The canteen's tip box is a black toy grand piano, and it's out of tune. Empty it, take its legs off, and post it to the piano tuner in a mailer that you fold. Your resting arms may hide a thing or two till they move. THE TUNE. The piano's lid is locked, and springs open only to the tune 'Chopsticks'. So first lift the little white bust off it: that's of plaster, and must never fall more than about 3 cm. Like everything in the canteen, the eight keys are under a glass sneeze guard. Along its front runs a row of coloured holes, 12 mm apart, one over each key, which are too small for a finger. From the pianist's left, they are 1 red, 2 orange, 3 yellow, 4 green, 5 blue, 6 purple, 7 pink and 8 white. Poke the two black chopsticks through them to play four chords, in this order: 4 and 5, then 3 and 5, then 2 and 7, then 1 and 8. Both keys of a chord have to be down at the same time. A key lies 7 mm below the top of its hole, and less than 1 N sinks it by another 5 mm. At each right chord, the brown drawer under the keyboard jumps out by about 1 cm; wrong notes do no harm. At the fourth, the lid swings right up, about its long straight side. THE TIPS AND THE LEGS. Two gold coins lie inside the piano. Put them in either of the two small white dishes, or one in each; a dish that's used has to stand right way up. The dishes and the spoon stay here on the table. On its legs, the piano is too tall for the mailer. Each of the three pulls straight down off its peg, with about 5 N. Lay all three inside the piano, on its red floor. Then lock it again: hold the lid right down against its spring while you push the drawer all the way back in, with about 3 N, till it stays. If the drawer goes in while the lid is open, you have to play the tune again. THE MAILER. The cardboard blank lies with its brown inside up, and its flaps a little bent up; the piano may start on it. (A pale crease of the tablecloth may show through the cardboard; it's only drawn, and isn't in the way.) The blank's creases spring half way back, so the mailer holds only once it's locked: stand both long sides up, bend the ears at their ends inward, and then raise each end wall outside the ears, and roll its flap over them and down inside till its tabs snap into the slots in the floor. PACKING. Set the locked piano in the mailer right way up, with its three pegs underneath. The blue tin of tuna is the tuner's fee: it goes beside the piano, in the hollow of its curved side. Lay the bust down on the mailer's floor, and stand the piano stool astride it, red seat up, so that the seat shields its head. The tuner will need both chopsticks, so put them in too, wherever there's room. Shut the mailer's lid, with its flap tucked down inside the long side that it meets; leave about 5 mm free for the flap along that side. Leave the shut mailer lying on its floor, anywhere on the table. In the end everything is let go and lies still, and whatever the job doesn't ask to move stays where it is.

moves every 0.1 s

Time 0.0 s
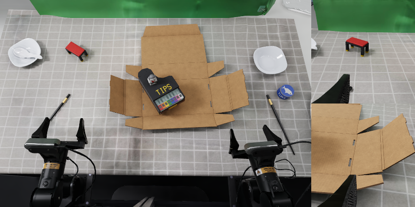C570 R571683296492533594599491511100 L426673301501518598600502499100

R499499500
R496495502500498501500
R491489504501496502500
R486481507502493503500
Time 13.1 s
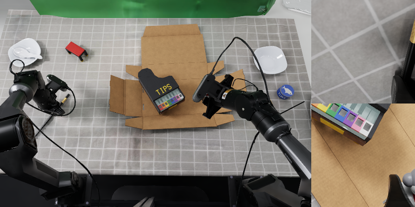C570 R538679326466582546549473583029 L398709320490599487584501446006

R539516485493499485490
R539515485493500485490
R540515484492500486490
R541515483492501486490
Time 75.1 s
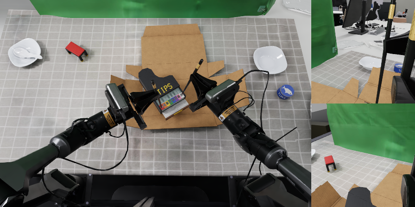C570 R524654330442507581582508557006 L497654316587499549549498413007

L498498503
R500497499 L498496502
R501496499 L498495502
R501496499 L498494502
R501496499 L498494502
R501496499 L498494502
R501496499 L498494502
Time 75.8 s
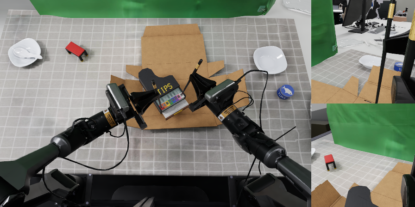C570 R524654330442507581581508557006 L498655316587500549549497413007

R501497499 L498494502
R501497499 L498494501
R501497499 L498495501
R501497499 L498495501
R501497499 L498495501
R501498499 L498495501
R501498499 L498495501
R501497499 L498495501
R501497499 L499496501
R501497499 L499497500
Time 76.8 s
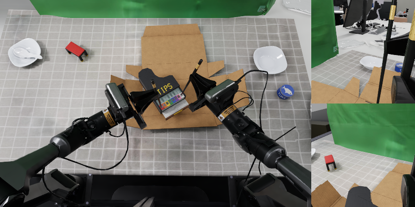C570 R524654330442507581581508558006 L497655317587499550550498413007

R501497499 L499498500
R501497499 L500498500
R501498499
R501498500
R500497500
R500498500
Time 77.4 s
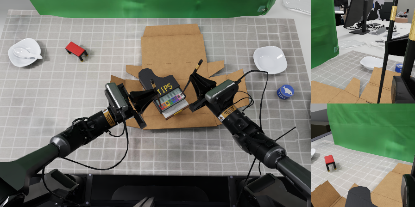C570 R524654330442506581581508558006 L497654317587499550550497414007

R500498500
R500498500
R500498500
R499501501499500499494 L501502502
R498504503498500499494 L501505504499500501495
R497507504497500499494 L502508505498500502495
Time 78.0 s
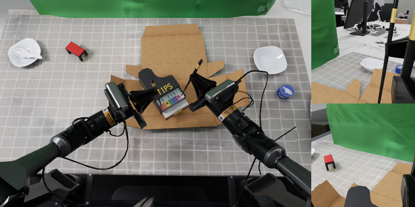C570 R524655330442507581582508557006 L497654317586498550550497414007

R496509505497499498494 L503512505497500502495
R496506504 L503512504497500502495
R497504504 L503512503497500503495
R497504504498500499494 L503512504497500502495
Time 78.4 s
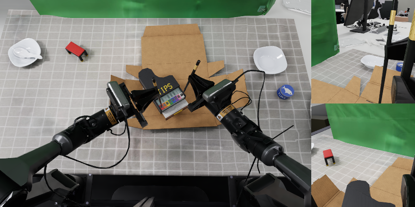C570 R524657331442510581581508558006 L498656318586500550550496414007

R497504504 L503513505497500502495
R496506504497500499494 L503515505496500503495
R496507504497500499494 L503513504497500502495
R497506503 L502510503498500502495
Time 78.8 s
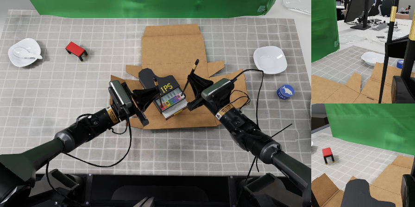C570 R523658332442511581582508557006 L499658319586502550550495414007

R498504502 L501510502498500502495
R498503502 L501508501
R498503502 L501507500
R498503501 L501507501
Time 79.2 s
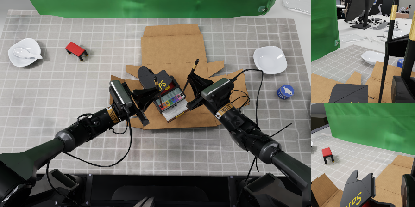C570 R523659332442511581582508557006 L499658319586502550551495414007

R498503501 L501507501
R498503501 L501507501
R498503501 L501507501
R498503501 L501507501
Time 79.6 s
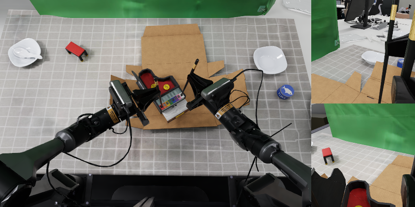C570 R523659332442511581582508557006 L499658319586502550551495414007

R498503501 L501507501
R499503501 L501506500
R500503501 L500505500
R500503500 L500505500
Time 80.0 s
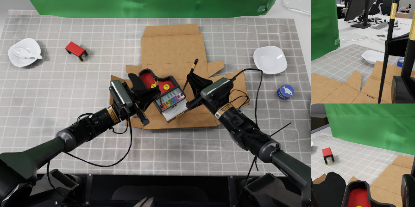C570 R523659332442511581582508557006 L499659320586503550551494414007

R500503500 L500505500
R499503500 L500505500
R500503500 L500505500
R500503500 L500504500
R500503500 L500504500
R500503500 L500504500
R500503500 L500504500
R500503500 L500504500
R503490496502500501494 L496492495502500499495
R507478493505501503494 L492479490506500497495
R510468489508501505494 L488468486508499495495
R511461487511501506494 L486461483510499494495
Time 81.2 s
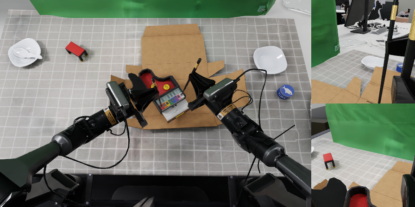C570 R524655331442508581582508557006 L498655318586499551551496414007

R518466497510504500494 L485460497512495497495
R524472508509508494494 L484461512513491500495
R523478513507508491494 L485467519511490501495
R524482517506509488494 L481471526510487503495
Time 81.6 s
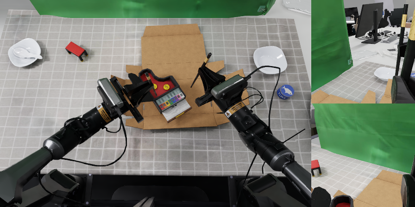C570 R531648333449506586586500551006 L493645321582494557557507418007

R526485520504510487494 L477475530509485505495
R523488517504509488494 L478479527508486504495
R525491518502509487494 L475482528506485505495
R528494520500510486494 L472484529506484507495
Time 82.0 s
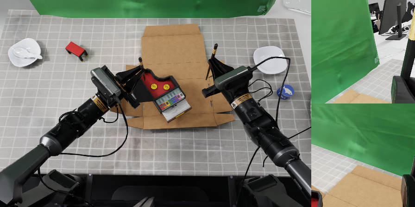C570 R539646339459512590589486542006 L487642331573496569568517429007

R526495518500509488494 L474485526505486506495
R528500517498508487494 L471488525504486507495
R531502518497509487494 L469490526503486508495
R527502516497508488494 L472491523502487507495
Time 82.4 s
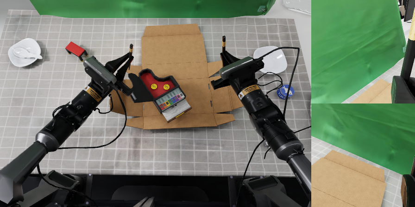C570 R548648345471522593590473535006 L478642340561502579576526441007

R528504515496508488494 L470493522501487507495
R531506515494508487494 L466497523500486508495
R529504513495508489494 L469498520499487508495
R523503509496506491494 L467500520498487509495
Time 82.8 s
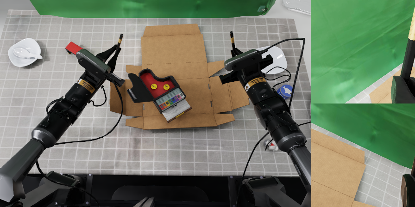C570 R558651349482533593589465529006 L468643347549509587580534451007

R518501507497504493494 L465502519497487509495
R514499505499503494494 L468502517497488508495
R513498505499502495494 L466504515496488508495
R513498505499502495494 L463506514495488509495
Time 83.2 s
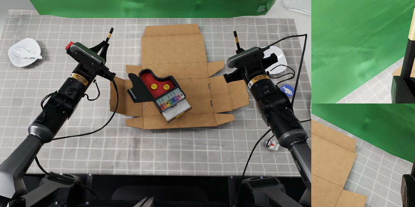C570 R562654350488538592588461528006 L458647353535520592582541460007

R512498504499502496494 L466505512496489508495
R521503505496504493494 L465507510495489508495
R529508506492505491494 L464509509494490510495
R529508506492505492494 L467507507494490508495
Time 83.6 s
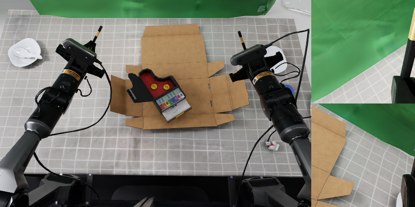C570 R569657351496546589585455528006 L446652356521531593582546466007

R531512503490505491494 L473504505495492506495
R535514502488506491494 L480501503497495505495
R529510501490506492494 L486497502499496503495
R530513498489505492494 L488496501499497503495
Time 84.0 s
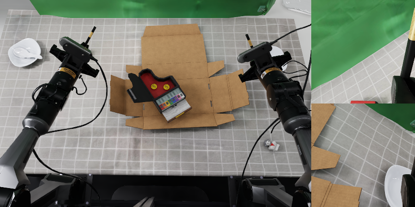C570 R579663350505559581583452530006 L440656357513538591581549468007

R533515496487505492494 L487496501499497502495
R529512497490505494494 L489495501500497501495
R529514494488504494494 L485499500498496502495
R530516492486504494494 L480502500496495504495
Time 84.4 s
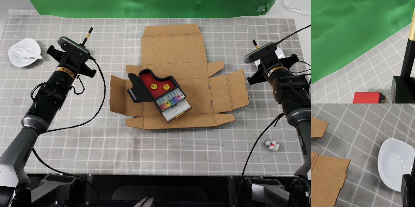C570 R588669348514570570581451533006 L437658357508542590581550469007

R526513493488503495494 L481501500496496504495
R525514490487503496494 L475506498493495505495
R525515488486504497494 L469510496490494505495
R523514489488504498494 L470511496490494505495
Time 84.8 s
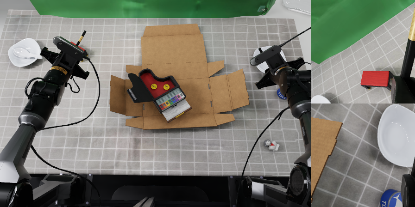C570 R596676344519581556580454539006 L428663356500552585579552468007

R522515486487503499494 L470513493489494505495
R523517484485503499494 L468515491488492505495
R520514485487502499494 L471512491490493505495
R519515483486502500494 L471514488488494505495
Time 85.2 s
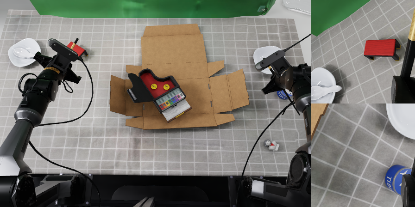C570 R603682338521589540581461545006 L419670353491565576579551466007

R519516480485503501494 L469515485487494505495
R516513483486503501494 L473512486488495504495
R514515480486502503494 L474514483487495503495
R514516478484502504494 L474515481486494502495
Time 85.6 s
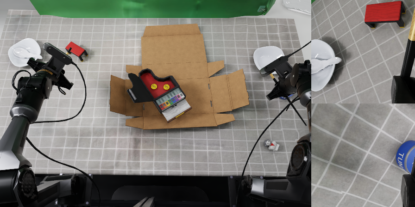C570 R607687332521595525582469548006 L412676348484575564578550461007

R512513481487502503494 L478512483488495501495
R510514479486502504494 L480514480487495501495
R510516476485502505494 L479515476485495500495
R508513480487502505494 L482512479487496500495
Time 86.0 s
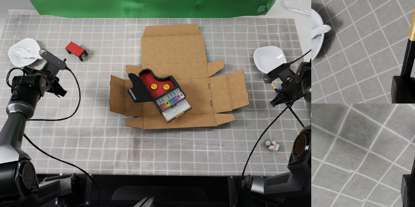C570 R611694324515599505584484551006 L404684340480586547579542456007

R506517477486502506494 L483512476486497499495
R505521475485502508494 L484514473484497498495
R504517480488502507494 L487510478487497498495
R503518489493501504494 L489511474486497497495
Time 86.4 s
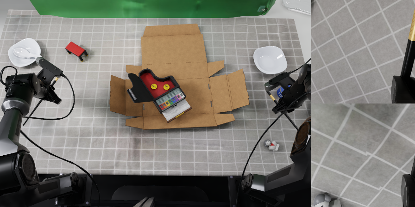C570 R612701316508599489586499551006 L399689332480594529581532451007

R502519497 L489513470485497496495
R502515500 L491509476488497497495
R501518501 L493510473486498495495
R501519501 L494512468484497494495
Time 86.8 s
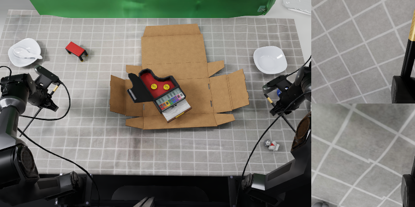C570 R612706316506599487586501551006 L397694323484598512584520449007

R501515500 L496508475488498495495
R501511500 L498511473487498494495
R501508500 L499513473487498493495
R501506500 L499513475488498493495
